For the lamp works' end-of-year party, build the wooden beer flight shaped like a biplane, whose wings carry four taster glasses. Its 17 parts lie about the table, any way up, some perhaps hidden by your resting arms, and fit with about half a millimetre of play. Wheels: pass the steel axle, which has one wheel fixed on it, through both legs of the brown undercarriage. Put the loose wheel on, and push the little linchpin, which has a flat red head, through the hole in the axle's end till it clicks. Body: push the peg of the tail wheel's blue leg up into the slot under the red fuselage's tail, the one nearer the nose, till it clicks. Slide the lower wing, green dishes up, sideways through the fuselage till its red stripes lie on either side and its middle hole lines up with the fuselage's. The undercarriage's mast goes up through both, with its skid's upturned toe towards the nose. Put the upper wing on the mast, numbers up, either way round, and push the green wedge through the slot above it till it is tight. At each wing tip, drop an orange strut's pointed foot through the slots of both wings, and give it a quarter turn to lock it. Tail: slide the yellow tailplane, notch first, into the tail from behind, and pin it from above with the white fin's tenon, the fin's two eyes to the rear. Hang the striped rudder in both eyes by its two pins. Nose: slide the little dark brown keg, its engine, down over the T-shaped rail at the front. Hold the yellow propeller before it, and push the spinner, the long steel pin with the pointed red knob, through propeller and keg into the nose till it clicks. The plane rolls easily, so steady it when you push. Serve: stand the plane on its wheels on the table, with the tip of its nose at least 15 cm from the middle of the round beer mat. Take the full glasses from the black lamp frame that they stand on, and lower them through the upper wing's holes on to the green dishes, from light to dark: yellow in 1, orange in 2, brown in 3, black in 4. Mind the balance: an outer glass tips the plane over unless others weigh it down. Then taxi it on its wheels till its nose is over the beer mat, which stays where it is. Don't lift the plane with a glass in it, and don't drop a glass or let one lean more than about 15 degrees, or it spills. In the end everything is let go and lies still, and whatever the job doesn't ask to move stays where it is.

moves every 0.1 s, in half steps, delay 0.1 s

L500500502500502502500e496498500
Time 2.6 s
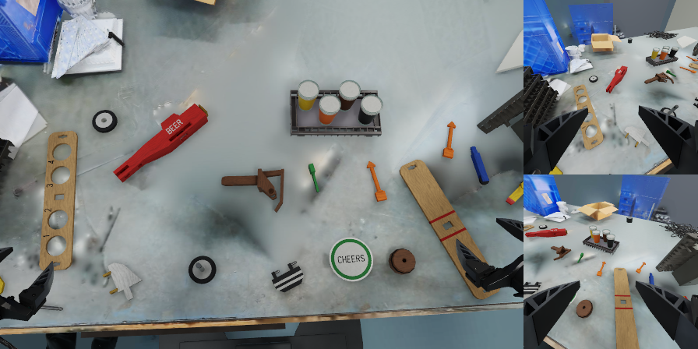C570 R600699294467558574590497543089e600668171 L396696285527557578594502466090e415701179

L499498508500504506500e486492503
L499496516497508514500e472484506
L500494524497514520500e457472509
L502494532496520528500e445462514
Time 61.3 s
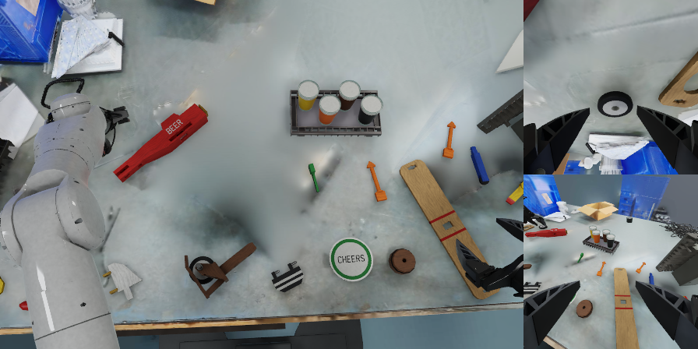C570 R600699294467558574590497543089e600668171 L398752382485587546405500469085e426649288

L496498500
hold
hold
L496498500
L496498500
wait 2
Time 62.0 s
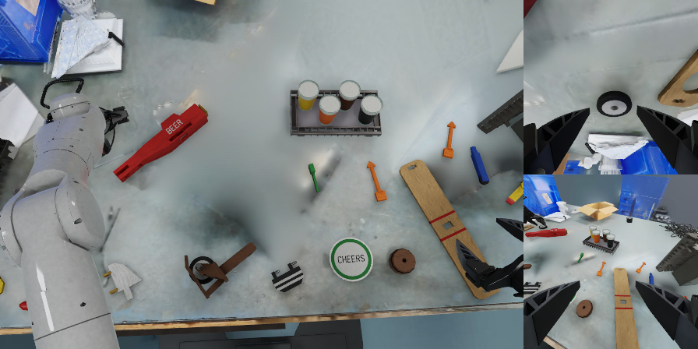C570 R600699294467558574590497543089e600668171 L397752382485587546405500469085e425648287

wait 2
L492490497502504500500e486486493
L489468491510510501500e461458481
L497460492512510497500e456448475
L506474496506504494500e475470484
L506488502
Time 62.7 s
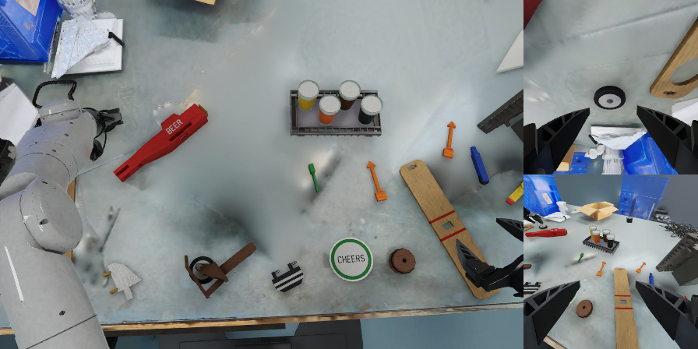C570 R600699294467558574590497543089e600668171 L396747381488584552403502475085e420643285

hold
hold
hold
L496506498502502502500e492502497
L486518493510508505500e475508488
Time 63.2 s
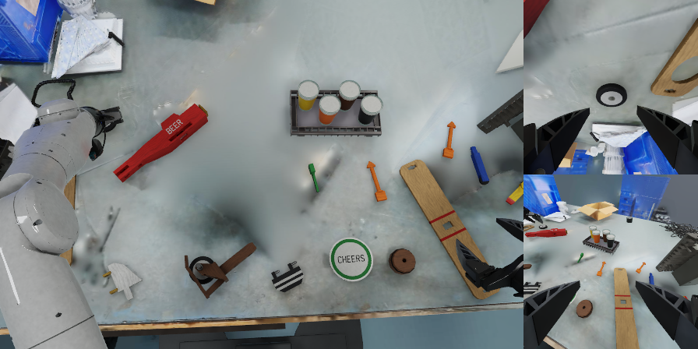C570 R600699294467558574590497543089e600668171 L396746381488584553403502476085e418643283

L485530487518516507500e455514479
L495534480522520506500e444520470
L511522483524520500500e448518470
L515512487516514497500e465512478
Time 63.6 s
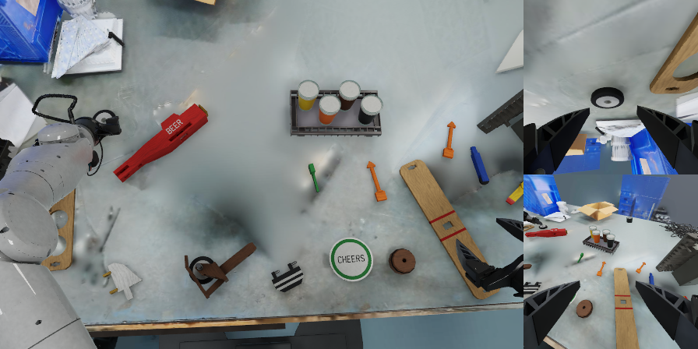C570 R600699294467558574590497543089e600668171 L395750380493573568401500490085e411645280

L507508490504504498500e485506491
L502504498
hold
hold
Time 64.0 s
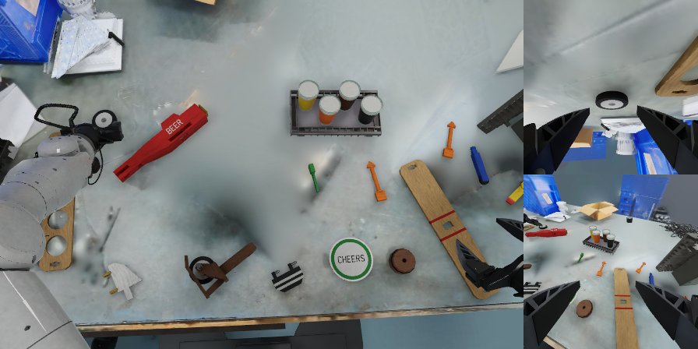C570 R600699294467558574590497543089e600668171 L396751379495571570400501492085e408646278

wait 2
L502506504
L501510510
L505514512
L505514512
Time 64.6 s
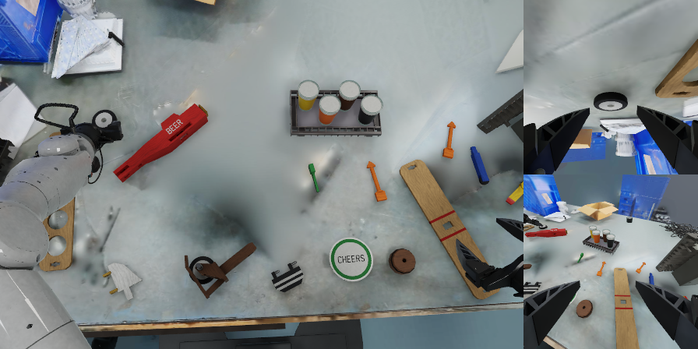C570 R600699294467558574590497543089e600668171 L396752380494571570400500491085e409648279

L505516514
L503518516
L503516512e523516516
L503514510e523514516
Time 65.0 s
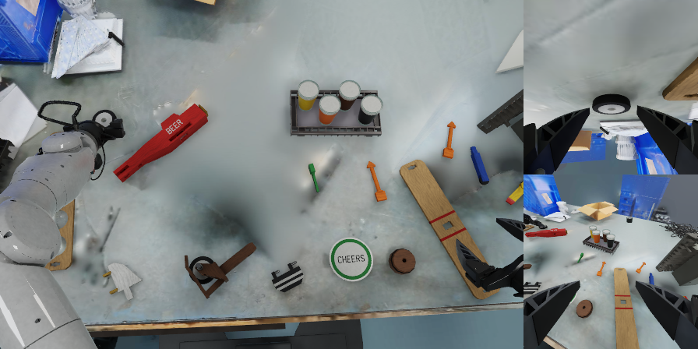C570 R600699294467558574590497543089e600668171 L396755383495572570400501491085e411652281

L503512512
L501514512
L502512506
L504506504
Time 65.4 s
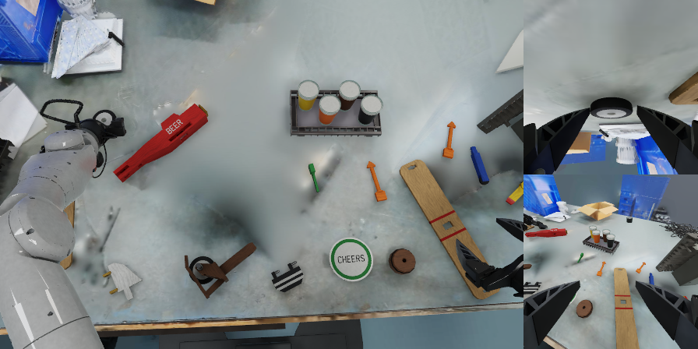C570 R600699294467558574590497543089e600668171 L395757385494571570400500491085e414655282

L506504502
L506504504
L504506504
L502502504
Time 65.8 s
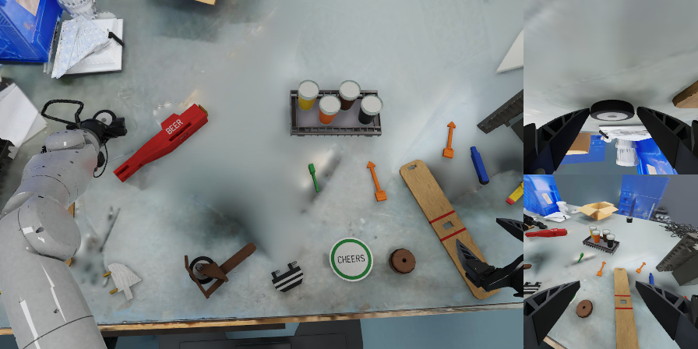C570 R600699294467558574590497543089e600668171 L396758386495571570400502491085e416656283

hold
L504500500500500500460
L504500500500500500460
L504500500500500500460
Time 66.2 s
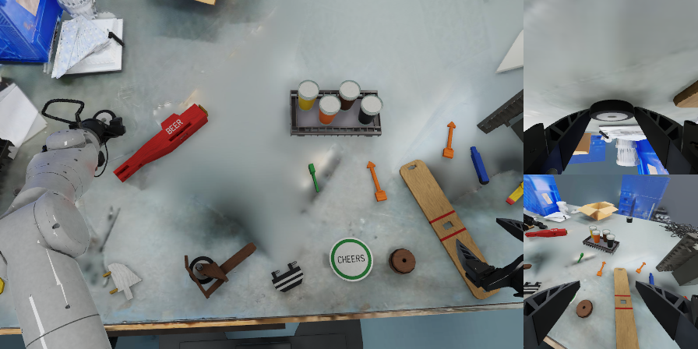C570 R600699294467558574590497543089e600668171 L396758386494571570400501491064e418656285

L502500500500500500460
L502500500500500500460
L502500500500500500460
L502492500
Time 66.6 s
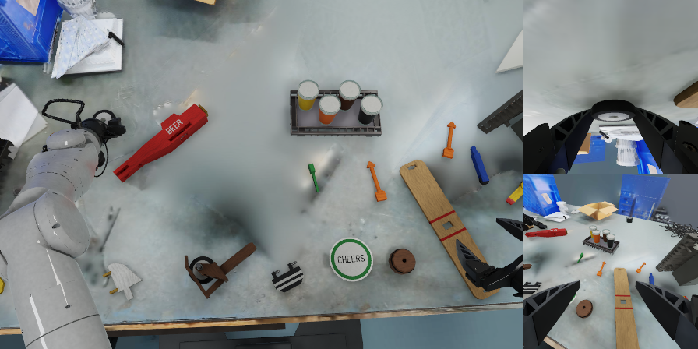C570 R600699294467558574590497543089e600668171 L396758386494572570400501491064e418655285

L502484500
L500476502
L498476502
L496476502
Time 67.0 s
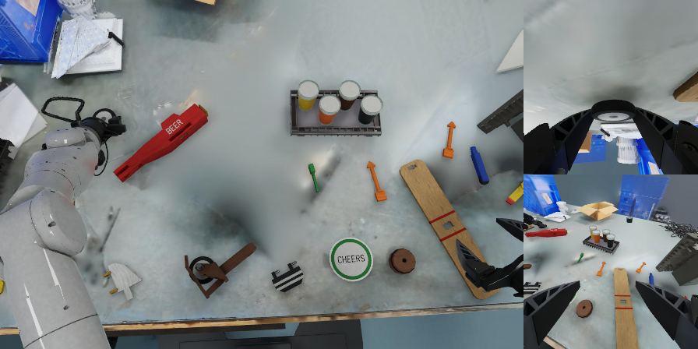C570 R600699294467558574590497543089e600668171 L397755386495572570400501491064e418653285

L496476502
L496484502
L496492500
hold
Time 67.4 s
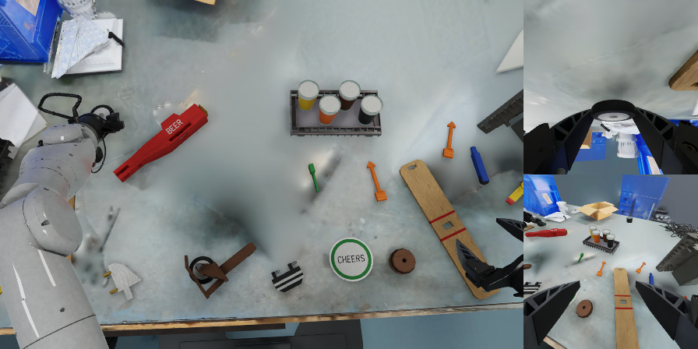C570 R600699294467558574590497543089e600668171 L397752386495571570400501491064e418650284

hold
hold
hold
hold
hold
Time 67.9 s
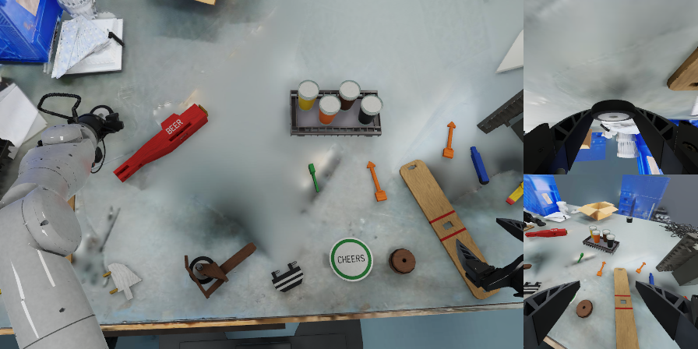C570 R600699294467558574590497543089e600668171 L396752386494571570400501491064e418649284

hold
L500500500500502500490e498500500
L504496498500506502490e496496498
L510490495502512502490e490488495
L519482491502518502490e487480491
L523478486500524502490e483474487
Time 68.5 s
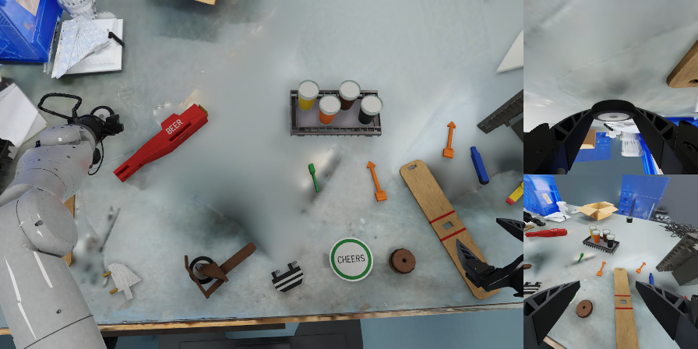C570 R600699294467558574590497543089e600668171 L398751384499572570400498500064e416647283

L529474480502530502490e479470485
L538472473502534500490e475468480
L547472463500538500490e474464476
L555468456500542500490e472462474
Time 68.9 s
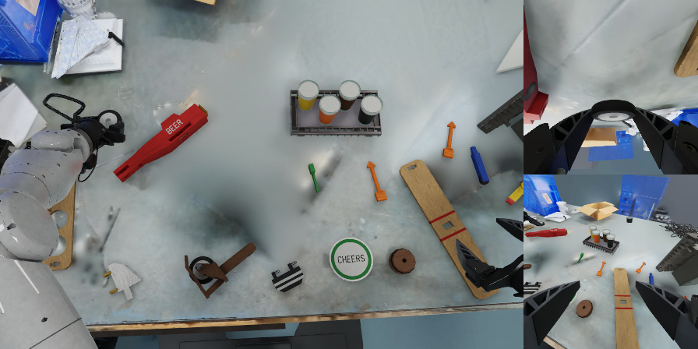C570 R600699294467558574590497543089e600668171 L406746378515572567403497526064e411641279

L566466444500546498490e472462470
L573466435500548498490e470462468
L575468423500550498490e470464464
L580466413498554496490e471466462
